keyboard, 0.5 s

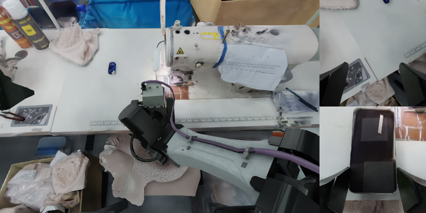R -9 533 241, 0 54 84, 100 -8 5, 76. L -376 365 244, 40 57 72, 88 -2 -47, 87. Camera 569, 1 90 44, 100 -1 0

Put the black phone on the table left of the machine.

R> a60 f2 w21 q14 x41
